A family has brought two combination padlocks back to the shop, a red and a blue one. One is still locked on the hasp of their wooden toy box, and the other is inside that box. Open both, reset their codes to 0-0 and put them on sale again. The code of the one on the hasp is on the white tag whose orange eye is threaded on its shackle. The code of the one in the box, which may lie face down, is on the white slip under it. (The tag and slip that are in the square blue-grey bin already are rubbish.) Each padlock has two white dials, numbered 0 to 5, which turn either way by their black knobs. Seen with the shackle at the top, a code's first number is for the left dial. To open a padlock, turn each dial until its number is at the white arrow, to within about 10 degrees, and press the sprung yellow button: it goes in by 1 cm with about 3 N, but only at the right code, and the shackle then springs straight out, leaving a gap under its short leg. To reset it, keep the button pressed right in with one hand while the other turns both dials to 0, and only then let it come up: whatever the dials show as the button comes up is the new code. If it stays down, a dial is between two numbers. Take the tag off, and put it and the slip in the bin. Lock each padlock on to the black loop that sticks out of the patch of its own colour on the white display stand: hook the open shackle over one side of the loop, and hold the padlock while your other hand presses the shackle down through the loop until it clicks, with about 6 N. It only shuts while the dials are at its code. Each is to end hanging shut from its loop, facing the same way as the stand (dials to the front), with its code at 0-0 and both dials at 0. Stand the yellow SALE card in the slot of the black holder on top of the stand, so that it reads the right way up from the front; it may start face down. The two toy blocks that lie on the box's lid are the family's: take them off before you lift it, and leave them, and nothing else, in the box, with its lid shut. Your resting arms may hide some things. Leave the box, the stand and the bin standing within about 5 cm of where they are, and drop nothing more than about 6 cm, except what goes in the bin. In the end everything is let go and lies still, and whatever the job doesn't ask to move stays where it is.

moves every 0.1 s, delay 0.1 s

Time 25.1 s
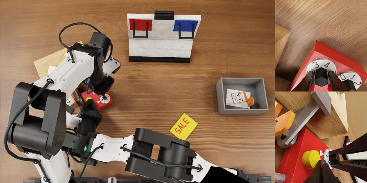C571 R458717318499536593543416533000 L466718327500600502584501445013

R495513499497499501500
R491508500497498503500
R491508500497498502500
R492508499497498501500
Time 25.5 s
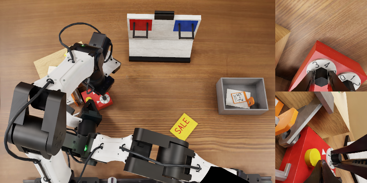C571 R458717318499535594544416532000 L466718327500600502584501446013

R493509499497498501500
R493509499497498501500
R493509499497498501500
R493509499497498501500
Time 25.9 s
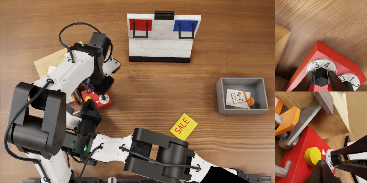C571 R458717319499535594544416532000 L466718327500600502584501446013

R494507499497498501500
R495507499497498501500
R495507498497498501500
R496507498496498501500
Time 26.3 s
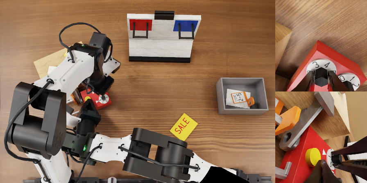C571 R457717319499534594544416531000 L466718327499600502584502446013

R496507498496498500500
R497507498496498500500
R497507498497498501500
R497507498497498501500
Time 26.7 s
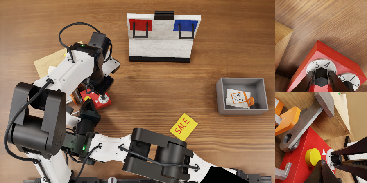C571 R457717319500535594544416531000 L466718327499600502584502446013

R497507498497497500500
R497507498497497500500
R498507498497497500500
R499507498497498499500
R499507497497498499500
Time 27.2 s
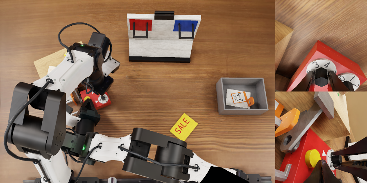C571 R457717319499535594545417531000 L466718327499600502584502446013

R499507497497498499500 L502499500500522499500
R499507498497498499500 L502499500500543500500
R499507498497498499500 L502499500500561500500
R499507498497498499500 L502499500500570501500
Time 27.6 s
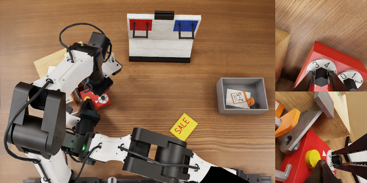C571 R457717319499535594545417531000 L465718327499600502566502425013

R499507498497498499500 L502499500500575501500
R499507498497498499500 L502500500500577501500
R500508498497498499500 L502499500500557500500
R500508498497498499500 L502499500500536500500
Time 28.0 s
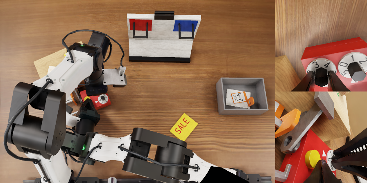C571 R456717319499535594545417531000 L465718327500600501504501400013

R500508498497498498500 L502500500500519499500
R500507498497498498500 L502499500500510499500
R500508497497498499500 L502499500500506499500
R500507497497498499500 L502499500500504499500
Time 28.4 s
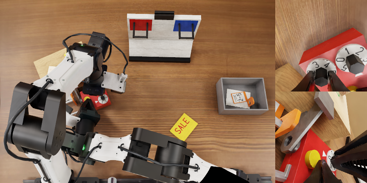C571 R456717319499535594545417532000 L465718327500600501490501401013

R500508498497498499500 L502500500500503499519
R500508498497498499500 L502499500500501499519
R500507498498498498500 L501500499500500500511
R500507498498498498500 L498502498
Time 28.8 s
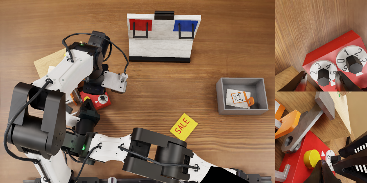C571 R456717319499535594545417532000 L467717328503600502487502401031

R500507498498498498500 L497503497
R501507498498498498500 L497503498
R501507498498498498500 L497492498
R501507498498498498500 L497481499501499502500
R502507498498498498500 L498471502503499501500
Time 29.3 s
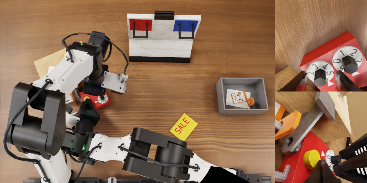C571 R456717319498535594546417532000 L466716326502600499487499401031

R502507498498499498500 L499466506505499501500
R502507498498499498500 L499481505502499501500
R502507498498499498500 L499497504500500502500
R502507498 L499504495
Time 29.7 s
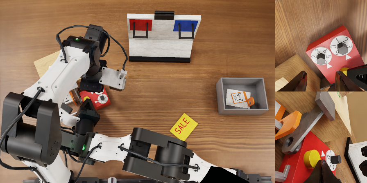C571 R456717319498535594545417532000 L466708327503600503487503401031

R502507498 L500504487499499502500
R502507498 L503503478498498502500
R502507498 L505502470498497502500
R502507498 L504503475498496502500
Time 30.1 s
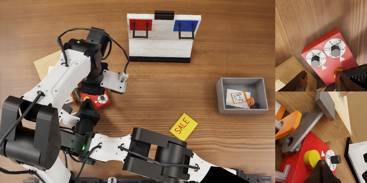C571 R456717319498535594545417532000 L468707322503600502486503401031

R502507499 L502504480498496502500
R502507499 L499507490498496502500
R502507498 L498508496498497502500
R502507498 L496517494497497503500
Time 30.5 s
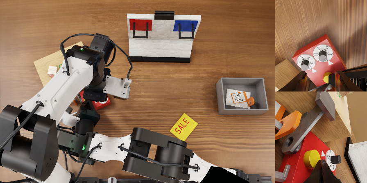C571 R456717319498535594545417532000 L470706319503600502488503401031

R502507498 L495524492496498503500
R502507498 L495524490495498503500
R502507498 L495526490495498503500
R502507498 L496527493495498503500
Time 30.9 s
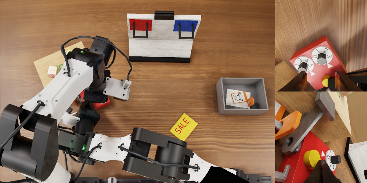C571 R456717319498535594545417532000 L470709319503600503488504401031

R502507499 L495528492495498503500
R502507499 L495528492495499504500
R502507498 L495526491495499504500
R502507498 L495524491495499503500
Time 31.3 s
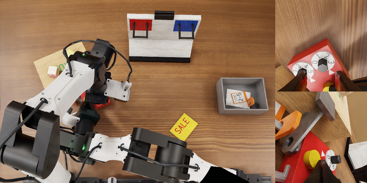C571 R456717319498535594545417532000 L470713319503600504488504401031

R502507498 L496518494496499503500
R502507498 L498513498497499503500
R502507498 L498512499497499503500
R502507499 L497512498497499503500
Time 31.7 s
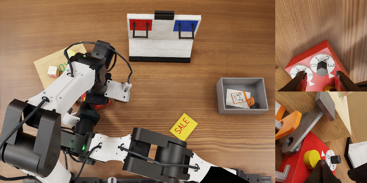C571 R456717319498535594545417532000 L470714319503600503488504401031

R502507499 L497511499497498502500
R502507498 L497511499497498502500
R502507498498499498500 L497511499497499502500
R502507498 L497511499497499502500
R502507498 L498508500498499502500
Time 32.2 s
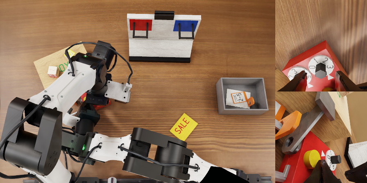C571 R456717319498535594545417532000 L469716318502600501488501401031

R502507498 L498504501
R502507498 L499502501
R502507499
R502507498
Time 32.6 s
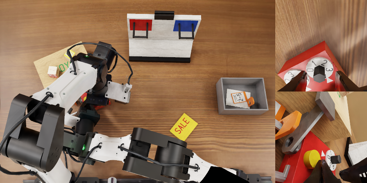C571 R456717319498535594545417532000 L469717319501600501489501401031

R502507498
R502507498
R502507499
R502507499 L499498503501498500500
R502507498 L499497505501496500500
R502507498 L498497506501496499500
R502507498 L498499503501497500500
R502507498 L498501499499498500500
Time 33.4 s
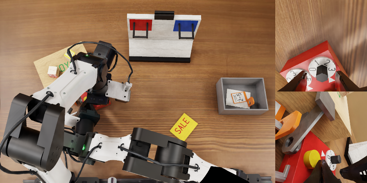C571 R456717319498535594545417532000 L469717319501600501491501400031

R502507498 L498501498499499500477
R502507499 L498501498499499500477
R502507499 L499501498499499500490
R502507498
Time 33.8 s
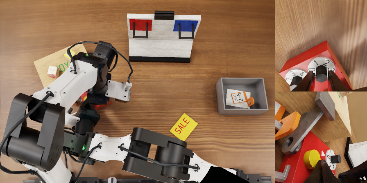C571 R456717319498535594545417532000 L469717319501600501492501400013

R502507498 L498501499
R502507498 L498501499
R502507498 L499501499499480499504
R502507499 L499500499499460499500
R502507499 L499501499499443498500
R502507498 L499501499499435498500
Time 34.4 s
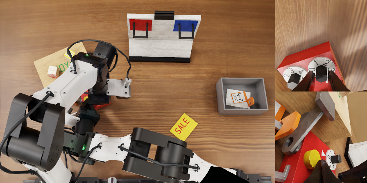C571 R456717319498535594545417532000 L469717319501600502520501402013

R501507498 L499501498499431498500
R502507498 L499501498499430498500
R502507499 L499501497499429498500
R502507499 L499501497499428497500
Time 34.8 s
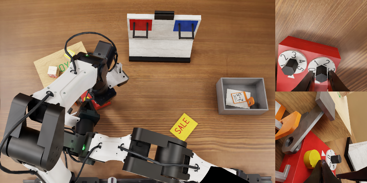C571 R456717319498535594545417532000 L469717320500600502576502435013

R502507498 L500501497499428497500
R501507498 L500501497499428497500
R502507498 L500501497499428497500
R502507498 L501501497499428497500
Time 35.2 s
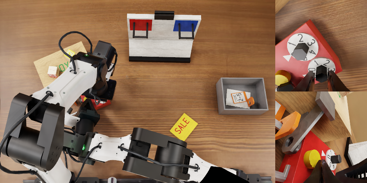C571 R456717319498535594545417532000 L469717320499600502600501500013

R502507499 L501501496499448497500
R502507499 L501501497499468498500
R502507498 L502501497499484498500
R501507498 L502501497500492498500
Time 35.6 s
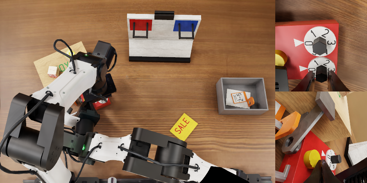C571 R456717319498535594545417532000 L469717320498600502591501541013

R502507498 L502501497500496499500
R502507499 L502501497
R502507499 L501501497
R502507498 L501501497
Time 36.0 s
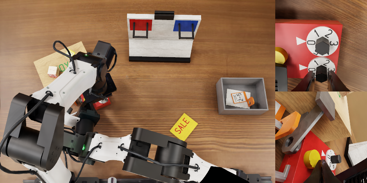C571 R456717319498535594545417532000 L469717320498600502589501545013

R501507498 L501501497
R502507498 L501501497499501499490
R502507498 L500501497499501499504
R502507498 L501501497
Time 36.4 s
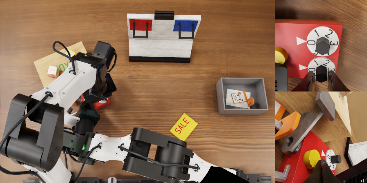C571 R456717319498535594545417532000 L468717320498600502589501545013

R502507499 L501501497
R502507499 L501501497
R502507498 L501501497
R500507499 L501501497
R500508500498499499500 L501501497
R499508500 L501501498
R497508500498499500500 L501500498
R499510500 L501500498
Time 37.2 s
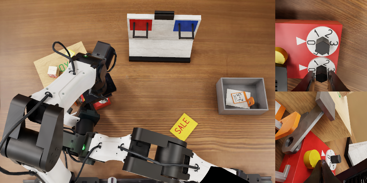C571 R456717319498535594545417532000 L468717320499600503589500545013

R500512499498498499500 L501500498
R500512498498498499500 L501500499499500499490
R500512497497498498500 L501500499499500499504
R501512497497498498500
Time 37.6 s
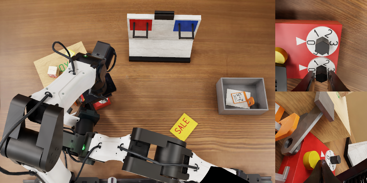C571 R456717319498534594546417531000 L468717320499600503590500544013

R500512497497498498500
R501512498497498498500
R501512498497498498500
R501512498497498498500
R501512497497498498500
R500512497497498498500
R501512497497498498500
R501512498497498498500
R501512498497498498500
R501512498497498498500
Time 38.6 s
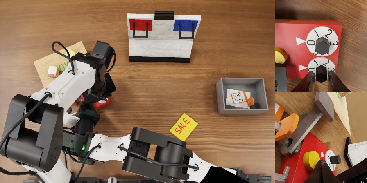C571 R456717319498534594546417531000 L468717320499600502589499545013

R501512497497498498500
R500500498497498499500
R499488498497498501500
R498485498497498501500
R498483498498498502500
R498480499 L500500502
R499477500 L500500502
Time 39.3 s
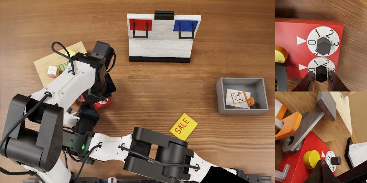C571 R456717319498537593543417535000 L469717319500600501589500545013

R499473500 L500500502501500501519
R500469501502501503500 L500500502501500501519
R508467496502501502500 L498490505503500502511
R515464491503502502500 L494480508506500504500
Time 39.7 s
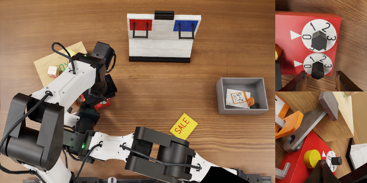C571 R456717319497541591541417539000 L470717318504600498589498545031

R523458484502501502500 L494471510507500504500
R528454480502501502500 L495462515510500503500
R527456481497499502500 L496469518510500503500
R524454487494498504500 L496481517509500504500
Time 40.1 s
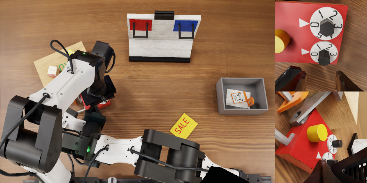C571 R463716311495551586534420549000 L470712316503600496589499545031

R522457490491497504500 L495489514507500504500
R522463491489496503500 L494490512507500504500
R523468492488495501500 L494490512507500504500
R525471495488494500500 L494490512507500505500
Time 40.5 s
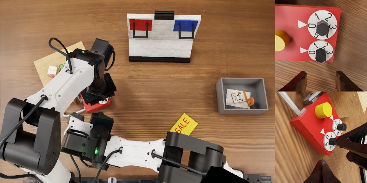C571 R469713304490569572528432568000 L470712317504600496589499545031

R526471495488493500500 L492484512507500505540
R527472493487492500500 L490478512507500505540
R530473490487492500500 L477483510506500504536
R531475488487491501500 L464490510506500504518
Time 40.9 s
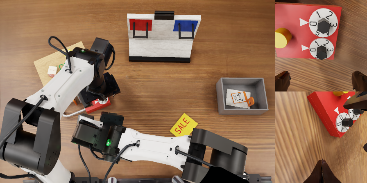C571 R477713299487584552519451585000 L470710316503600495590499544080

R534476486487491502500 L468491512506509505508
R537478484487491503500 L478491510505518505500
R539479483487491503500 L487491508505539505500
R539481482487491503500 L489491508506555504500
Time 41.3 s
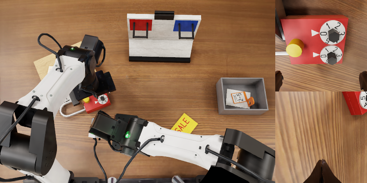C571 R488711291483594529512473596000 L465709318504600496595498531087

R528482489493493503500 L489491510506548504500
R529484489497494504500 L489491510507551504500
R534486488499494503500 L489491511507553504500
R537486490501496502500 L489492511507552504500
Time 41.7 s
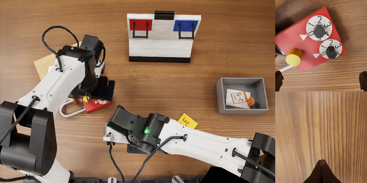C571 R498711283480597511506490599000 L465709317504600496598495479087

R535486491504497502500 L489492510507552504500
R534488492506498501500 L489492510506549504500
R533490495507499500500 L489492510506544504500
R528491499509500500500 L489492511506538504500
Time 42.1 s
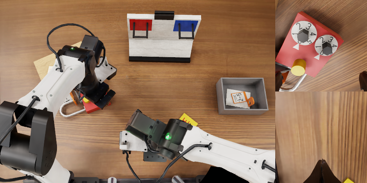C571 R507709276477597505502496600000 L465709317505600496576494436087

R522492504509501500500 L489492511506528504500
R520493506510501499500 L489497511506522505500
R518493507510501499500 L489501510506517505500
R518493507510501499500 L489504509505514505500
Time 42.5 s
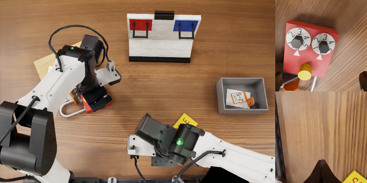C571 R511709274477597504502497600000 L464709318504600497557495418087

R516493508510501499500 L489507506503512505500
R516494508510501499500 L488510502502511505500
R514494509510501499500 L488509501501507505500
R510494511510501499500 L488504501501507505500
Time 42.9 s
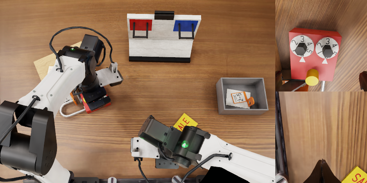C571 R513708272476597504502497600000 L465710319505600499547497412087

R506493513510501499500 L488499503503507505500
R506493514510501498500 L488498503503506505500
R506493514510502498500 L488499503503503505500
R506493514510502499500 L488499503503501505500
